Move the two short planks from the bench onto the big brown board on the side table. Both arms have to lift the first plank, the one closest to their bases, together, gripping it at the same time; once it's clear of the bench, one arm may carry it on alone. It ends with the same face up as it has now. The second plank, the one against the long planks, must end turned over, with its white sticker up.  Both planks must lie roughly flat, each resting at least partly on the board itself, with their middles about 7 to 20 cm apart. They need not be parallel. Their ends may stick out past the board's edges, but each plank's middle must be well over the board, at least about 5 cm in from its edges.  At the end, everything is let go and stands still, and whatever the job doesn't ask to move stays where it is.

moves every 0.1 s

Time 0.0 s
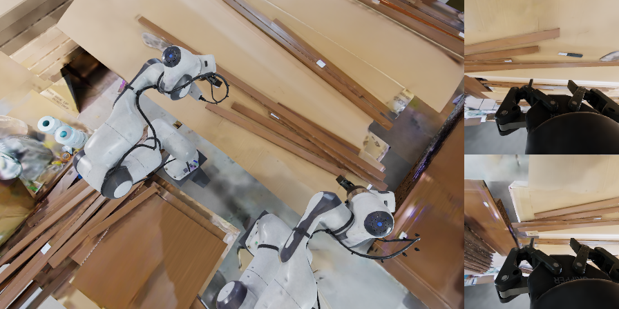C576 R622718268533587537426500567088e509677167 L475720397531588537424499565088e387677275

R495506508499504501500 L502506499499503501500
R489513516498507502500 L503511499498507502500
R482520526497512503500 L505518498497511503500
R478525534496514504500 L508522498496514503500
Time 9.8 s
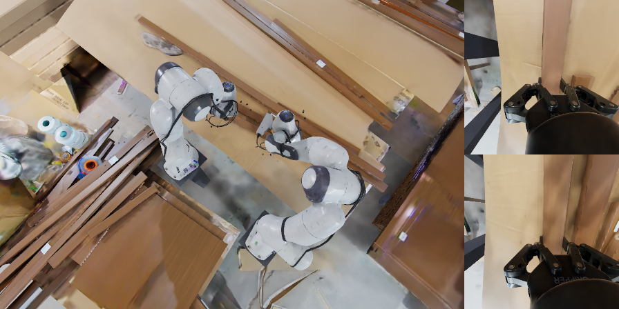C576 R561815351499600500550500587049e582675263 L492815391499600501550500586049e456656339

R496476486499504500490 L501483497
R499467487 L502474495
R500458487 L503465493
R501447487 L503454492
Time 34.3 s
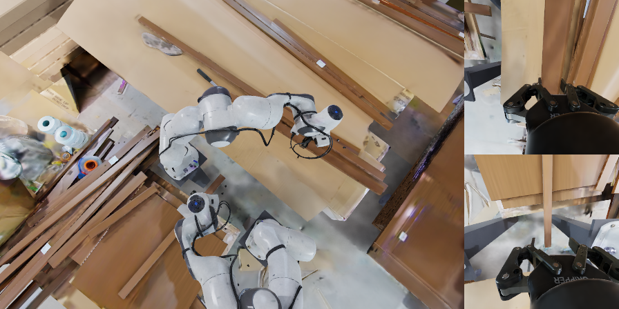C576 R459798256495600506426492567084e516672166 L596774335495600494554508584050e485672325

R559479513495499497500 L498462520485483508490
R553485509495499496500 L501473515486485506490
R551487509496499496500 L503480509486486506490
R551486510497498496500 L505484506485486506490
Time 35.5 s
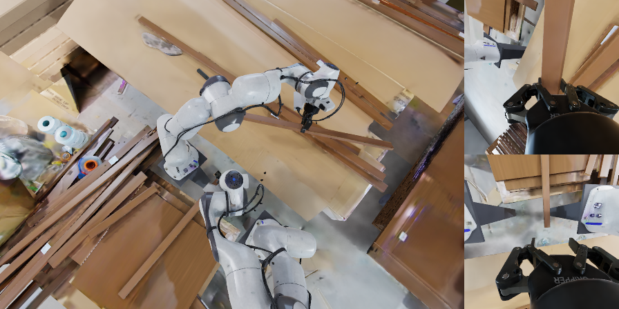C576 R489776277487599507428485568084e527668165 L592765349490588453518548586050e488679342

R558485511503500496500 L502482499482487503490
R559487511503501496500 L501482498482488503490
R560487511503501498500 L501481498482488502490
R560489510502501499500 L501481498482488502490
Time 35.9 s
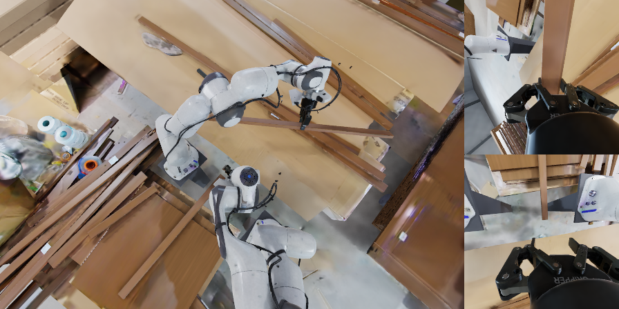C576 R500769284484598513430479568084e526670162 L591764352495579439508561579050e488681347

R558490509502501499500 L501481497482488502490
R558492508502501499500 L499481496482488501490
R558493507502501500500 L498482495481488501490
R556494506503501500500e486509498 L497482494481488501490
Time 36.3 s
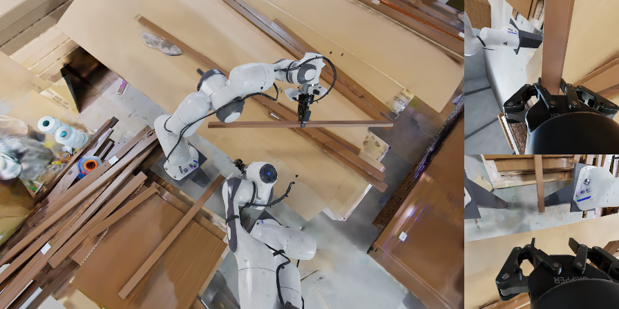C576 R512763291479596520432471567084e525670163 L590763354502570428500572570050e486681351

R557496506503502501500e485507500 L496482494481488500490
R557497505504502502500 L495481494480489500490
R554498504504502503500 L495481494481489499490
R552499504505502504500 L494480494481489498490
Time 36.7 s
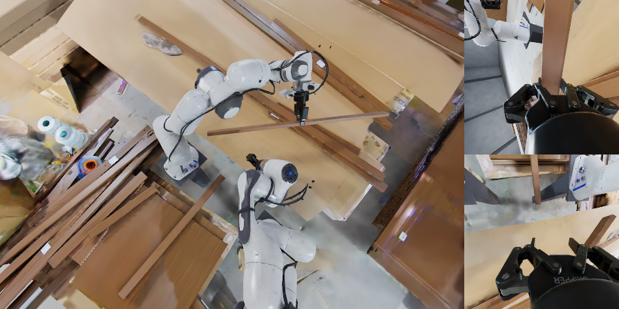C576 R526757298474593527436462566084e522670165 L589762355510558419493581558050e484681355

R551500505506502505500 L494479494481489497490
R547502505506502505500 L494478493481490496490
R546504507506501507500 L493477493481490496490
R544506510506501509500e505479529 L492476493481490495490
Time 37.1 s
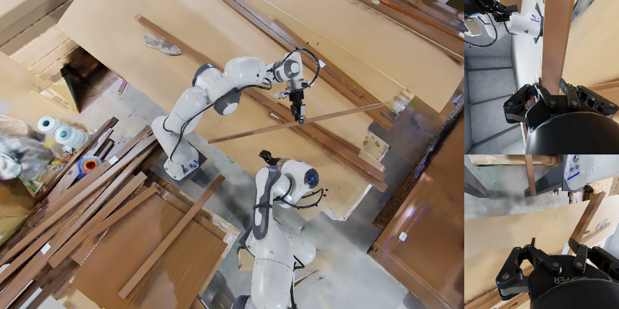C576 R538753302470588537439452564084e522668167 L588762356519546413490589545050e482681358

R542509511505501510500e509474535 L491475493481490495490
R542512515506501510500 L491475494481490494490
R541512519506501511500 L490474494481489493490
R538510521506501512500 L490473494482490493490
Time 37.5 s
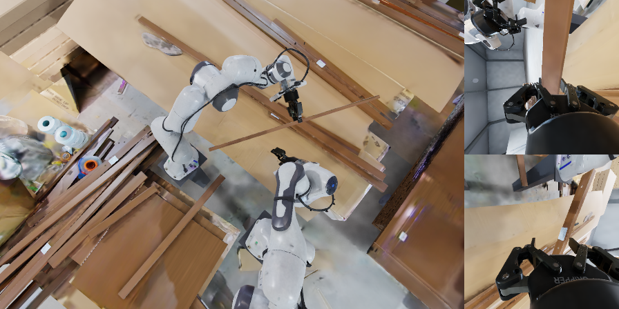C576 R552749308462578550447438557084e525663174 L587762357530530409490596528050e480681361

R537510524507500513500 L490473494482489493490
R537511527508500513500 L490472494482489493490
R535513528507500512500 L490472494483489492490
R534515530508500513500 L489473494483489492490
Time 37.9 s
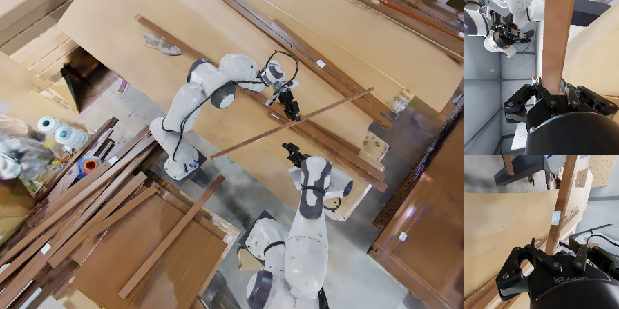C576 R564746316455565561456424549084e535655185 L585761357541514410494599513050e477681364

R531515533509499514500 L489473495482489491490
R525515530508498513500 L490473495483490491490
R523516533509498513500 L490473496483489490490
R520517534509498513500 L491474497484489490490
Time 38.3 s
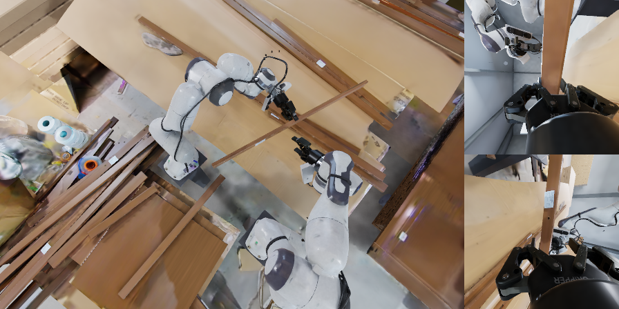C576 R573745325449551570466414538084e545650198 L582760357549498413501600499050e475681366

R516517533509497513500 L492475498484489491490
R509519523505497509500 L493477498488492493490
R505519521503497508500 L495478498489493493490
R500518518503497507500 L496478498490494493490
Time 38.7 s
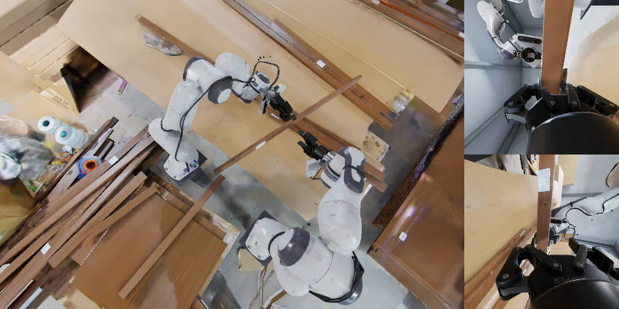C576 R579746332446540574473409530084e553649210 L580759357555489417506599491050e473681368

R497515516503497507500 L497478498490494493490
R497516513503497507500 L497479499491495494490
R497517510502497506500 L498481500491495494490
R496518509501497506500 L499481500492495494490
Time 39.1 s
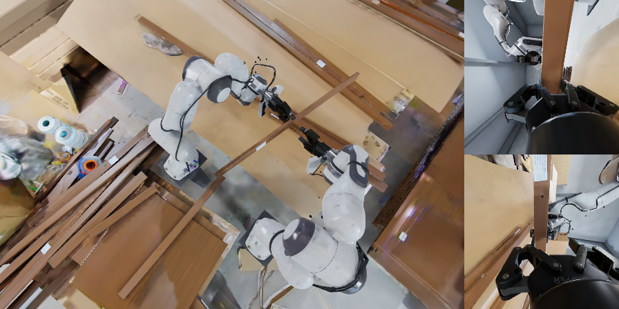C576 R581745338444533576478406524084e557649216 L579758356557482420511598486050e473681368

R495518508501497505500 L499482500492496494490
R495517508501497505500 L499483500492496495490
R494517507501497505500 L499483501492496495490
R494518504500497505500 L500483501493496495490
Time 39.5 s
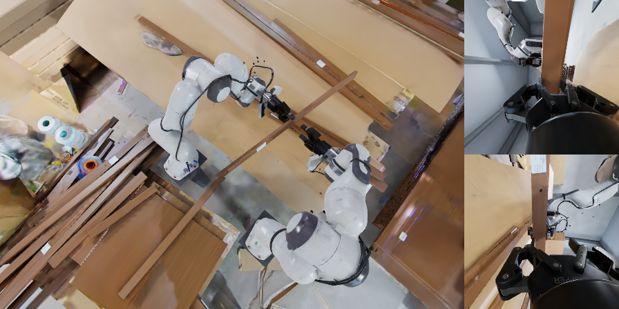C576 R582745341444529578480404521084e559649220 L579757356559479422513598483050e472681369

R493518501499497504500 L500483501494497496490
R492518499498497503500 L501484501495498496490
R491518498498497503500 L501483501495498497490
R490517497498497503500 L501483500495498497490
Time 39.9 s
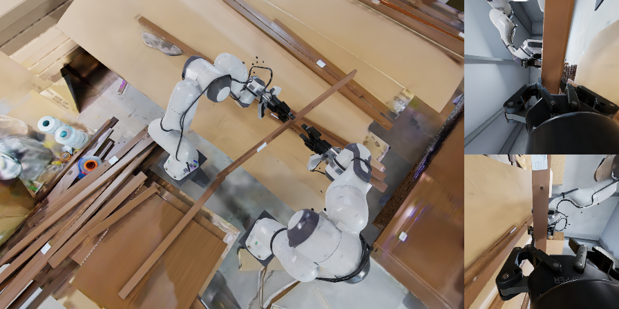C576 R582745342443528578481404520084e561650222 L579756356559476423515597481050e472681369

R490517497498497503500 L500487500496498497490
R491516497498497502500 L499491499497499498490
R493513497498498502500 L499495499
R495507498 L499497500
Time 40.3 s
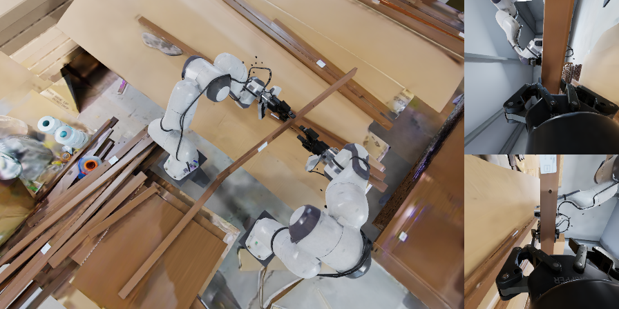C576 R581749341441527576483404521084e562650224 L579754356559472425517596478050e472681370

R497501499
R499497500
R499496500
R499496500
R499497499
R499497499
R499497499
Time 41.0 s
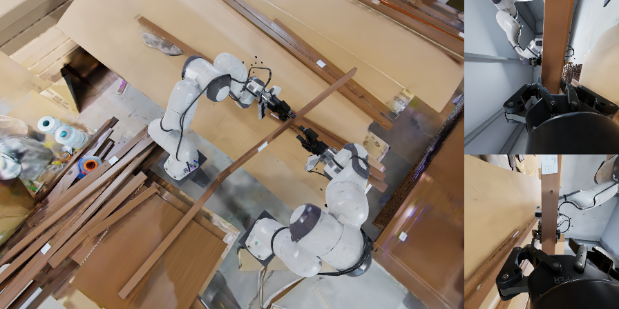C576 R580750341440527576484404522084e563650225 L579753357560472425518596478050e472681370

R499498498
R499498498
R499498498
R499498498
R499499498
R499500498
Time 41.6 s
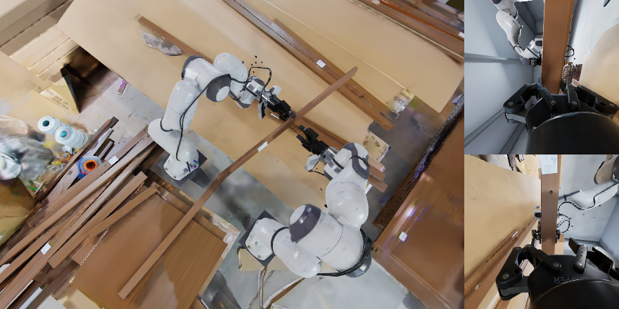C576 R580749342440527576483404521084e562650225 L579753357559472425518596478050e472681369

R499501497 L500502499
R499501497
R499502497
R499502497
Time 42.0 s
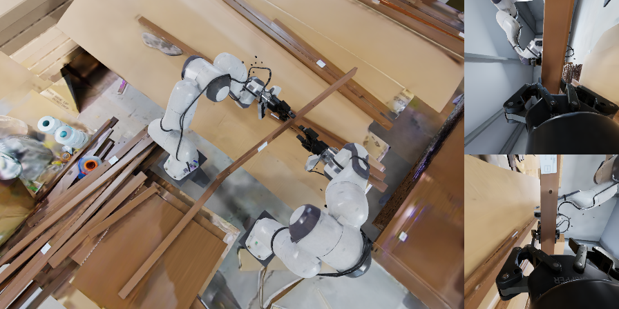C576 R580749341440527576484404521084e562650224 L579753356560472425518596478050e472681369

R500501498
hold
hold
hold
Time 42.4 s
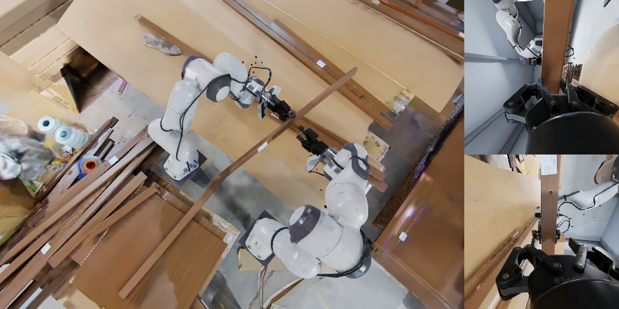C576 R580749341440528575483404522084e562650224 L579753356560472425517596478050e472681369

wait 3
R493504509
R486507518
R486507519
R485508524
R488509526
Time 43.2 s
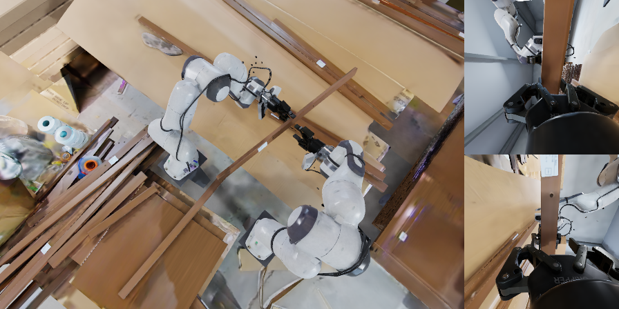C576 R575750343440529574482404523084e561650225 L579753356560472425517596478050e472681369

R490510527
R493510526
R495511526
R498511525
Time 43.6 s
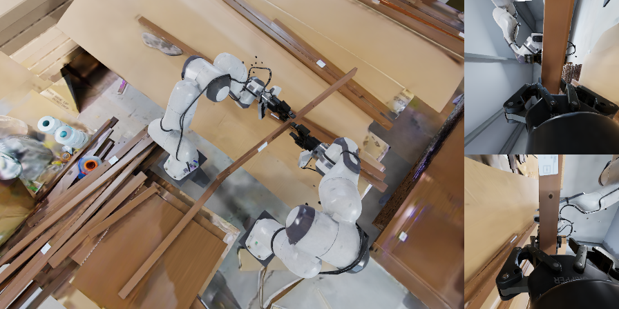C576 R571751346440529574482404523084e560650226 L579753356560472425517596478050e472681369

R499511526
R499512525
R500511524
R500511524
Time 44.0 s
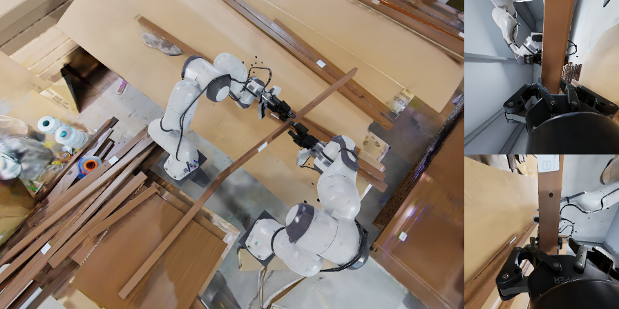C576 R570751348440529574483404524084e561651227 L579753356560472425517596478050e472681369

R500511524
R501510522
R502510520
R503509518503501500500
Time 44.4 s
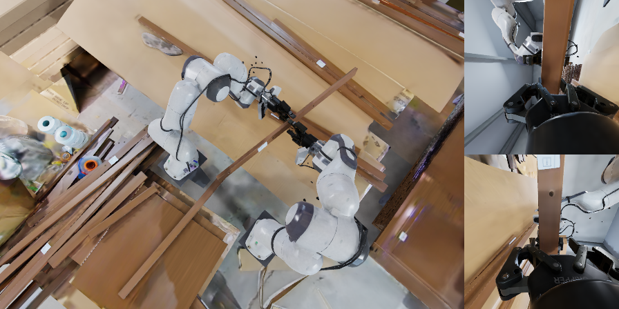C576 R569752350439529574483404524084e561651229 L579753356560472425517596478050e472681369

R504509517503501500500
R504509517503501500500
R503510515
R502510510
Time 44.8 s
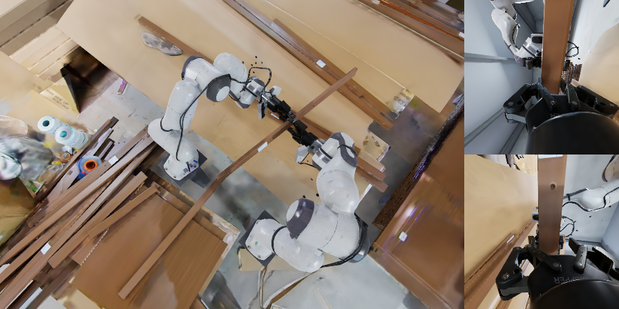C576 R569753353440528575482404522084e562652231 L579753356560472425517596478050e472681369

R501508505
R501504501
R500498498
R500495497
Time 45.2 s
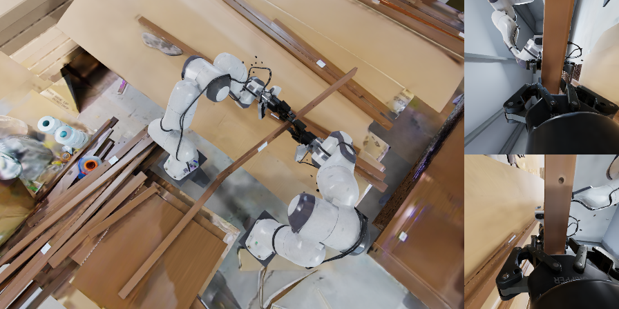C576 R570756355440528575482404522084e563653235 L579753356560472425517596478050e472681369

R500494497
R500494496
R500495496
R500496496
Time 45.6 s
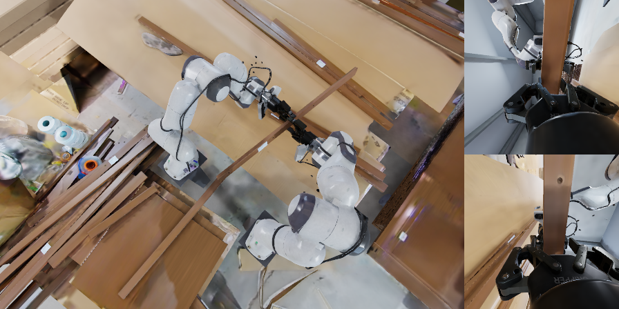C576 R570755355440527575483404522084e564653235 L579753357560472425517596478050e472681369

R499496496
R499496496
R499497496
R498498496
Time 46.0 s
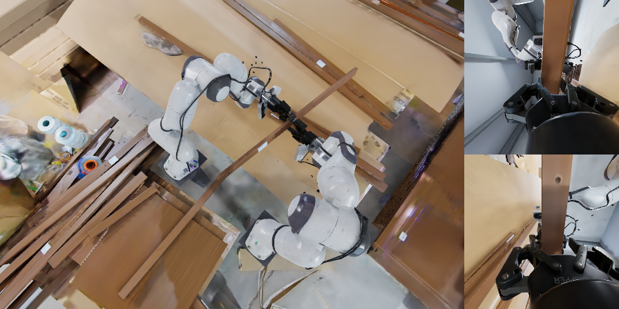C576 R570754355440527575483404521084e563653234 L579753356560472425517596478050e472681369

R498500496
R499501497
R499501498
hold
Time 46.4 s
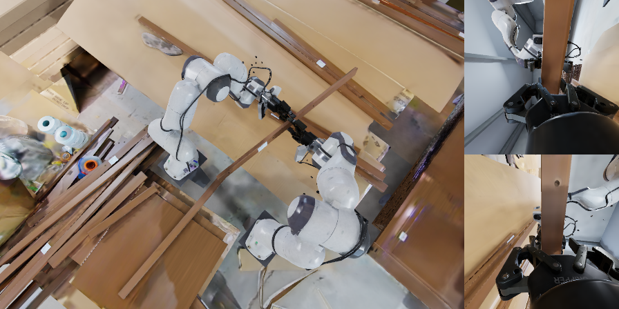C576 R569754354440527575483404521084e563652233 L579753356560472425517596478050e472681369

hold
hold
hold
R501501501499500500460
R500501501499500500460
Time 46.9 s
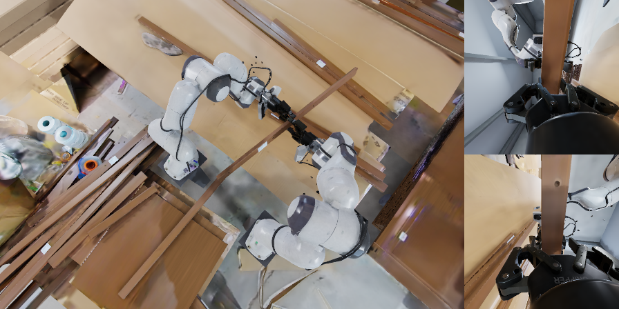C576 R569754354440527575483404521075e563652233 L579753356560472425517596478050e472681369

R500501501499500500460
R500501501499500500460
R499499502500500500460
R499499502500500500460
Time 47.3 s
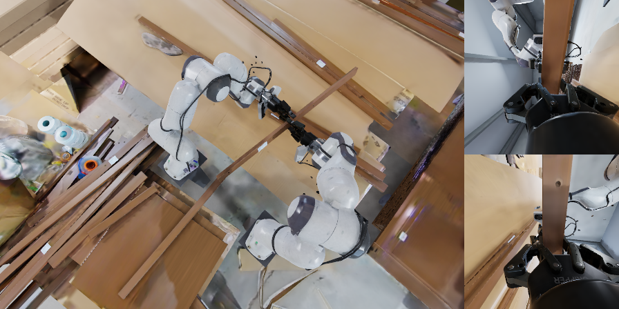C576 R570754354440528575483404522050e563652233 L579753357560472425517596478050e472681369

R499499502500500500460 L499501500500500501532
R499499502 L499501500500500501532
R499499502 L497502503500500501532
R499498502 L494504506500500501526
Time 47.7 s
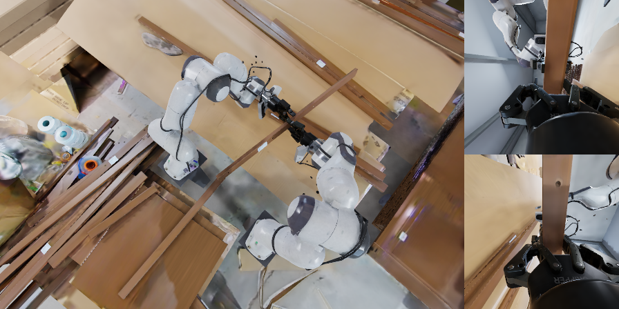C576 R570755354441529575483404523050e563652233 L579752357559472425518596478074e471680369

R500496495499499498490 L489507511501500502513
R503496487496499496490 L484510516
R502497479491498492490 L477511522
R500495472489498489490 L471512525
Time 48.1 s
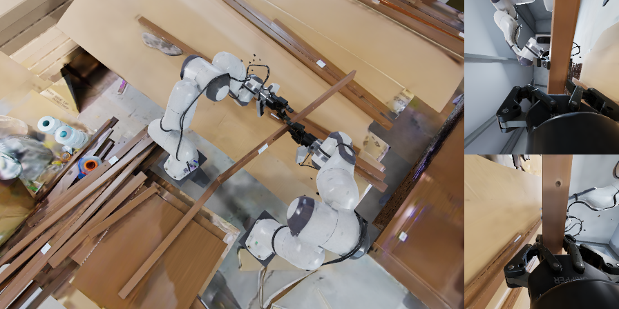C576 R571758351441536573479407529050e562652231 L576752361560472425518596479081e470680370

R494492468486497486490 L465511527502501503500
R489490465484497485490 L462511528503501504500
R483491465483496483490 L460509527504501505500
R481493465482496483490 L458506525504501505500
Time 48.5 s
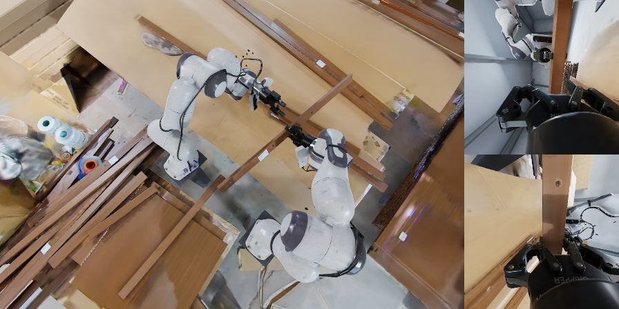C576 R569759343446557562464418545050e556649222 L567754370560475424517597481081e467680372

R478496466482496482490 L457503522505500505500
R477498466482496482490 L456502520505500506500
R475500466483496481490 L454501518505500507500
R474501466483496481490 L454500517505500507500
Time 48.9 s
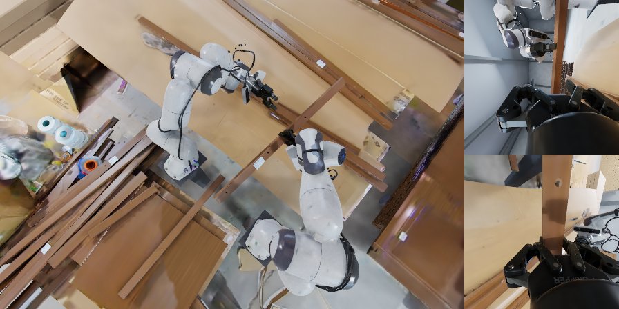C576 R561760333456578545448437558050e549649212 L557752378561481424513598486081e461676373

R471502465484497481490 L454499516506500507500
R469503464484497481490 L455499515506499507500
R478501472489498485490 L465501509504499506500
R479501472491498486490 L467501506504499506500
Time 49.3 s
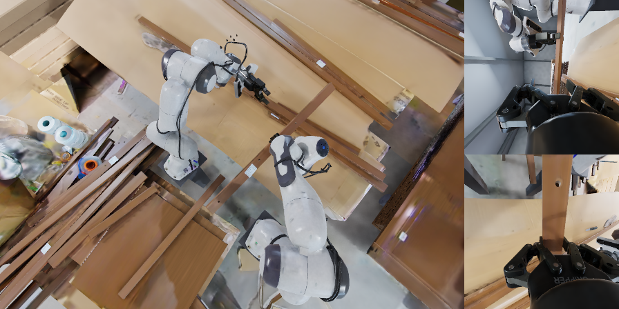C576 R550763325468590529437457565050e542649205 L547750384563488424509599492081e456672371

R481501471491498486490 L468502505504500506500
R481502471490498486490 L469503504504500506500
R475503469490497487490 L470503506504500506500
R472502468491497488490 L471503506504499506500
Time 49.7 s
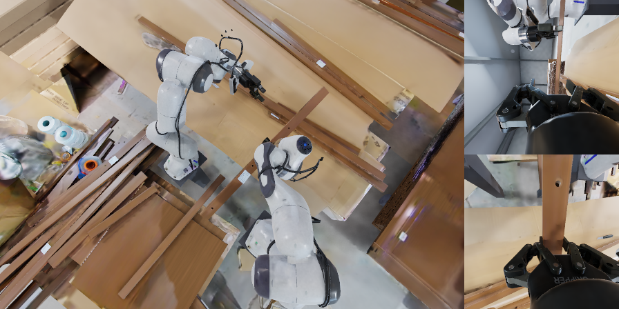C576 R542765317479596518432472568050e537651200 L540748387564493423506600496081e453669369

R473502468492497489490 L472503505503500506500
R473502468493498490490 L475504503503500505500
R472501468494498490490 L477504502503500505500
R472501469495498491490 L479505501502500504500
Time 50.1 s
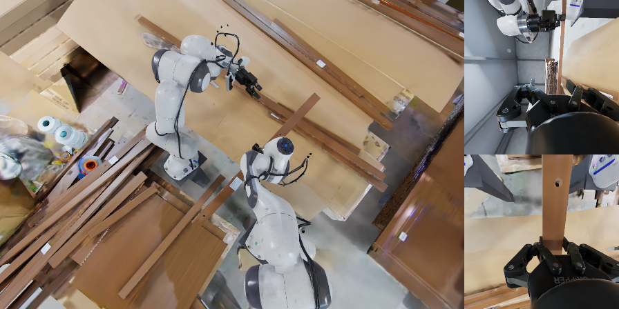C576 R532768309486599510429483569050e532653195 L535747390565497424503600499081e450666367

R470501469496497492490 L483506499502500504500
R469501469496497492490 L486507497501500503500
R470501470497497493490 L489508496500500503500
R469502470498498494490 L490509496500500503500
